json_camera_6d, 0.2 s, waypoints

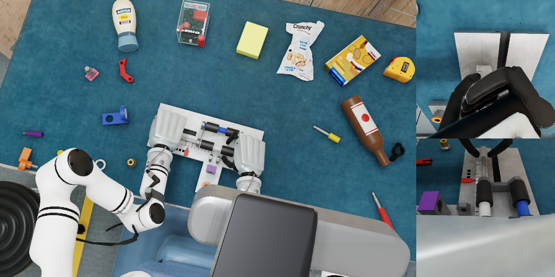R 52 34 1097, -73 -11 68, 30 -94 17, 34, tips -31 77 136, -35 126 135, -30 80 72, -46 83 67, -64 89 60. L -106 -9 1110, 17 23 96, 26 -95 18, 15, tips 33 85 131, 38 116 130, 32 81 71, 49 85 65, 65 90 57. Camera 1125, 0 -19 -98
{"right": {"position": [0.052, 0.034, 1.097], "rotation": [-0.616, -0.331, -0.715, 0.302, -0.937, 0.174], "gripper": 0.034, "thumb": [-0.031, 0.077, 0.136], "index": [-0.035, 0.126, 0.135], "middle": [-0.030, 0.080, 0.072], "ring": [-0.046, 0.083, 0.067], "little": [-0.064, 0.089, 0.060]}, "left": {"position": [-0.106, -0.009, 1.110], "rotation": [-0.951, -0.215, 0.220, 0.257, -0.950, 0.180], "gripper": 0.015, "thumb": [0.033, 0.085, 0.131], "index": [0.038, 0.116, 0.130], "middle": [0.032, 0.081, 0.071], "ring": [0.049, 0.085, 0.065], "little": [0.065, 0.090, 0.057]}}

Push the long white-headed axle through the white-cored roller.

{"right": {"position": [0.052, 0.034, 1.097], "rotation": [-0.615, -0.332, -0.715, 0.302, -0.937, 0.176], "gripper": 0.040, "thumb": [-0.031, 0.078, 0.135], "index": [-0.035, 0.125, 0.135], "middle": [-0.030, 0.080, 0.072], "ring": [-0.046, 0.083, 0.067], "little": [-0.064, 0.089, 0.060]}, "left": {"position": [-0.100, -0.007, 1.111], "rotation": [-0.952, -0.213, 0.219, 0.254, -0.950, 0.181], "gripper": 0.000, "thumb": [0.033, 0.085, 0.131], "index": [0.038, 0.115, 0.130], "middle": [0.032, 0.081, 0.071], "ring": [0.049, 0.085, 0.065], "little": [0.065, 0.090, 0.057]}}
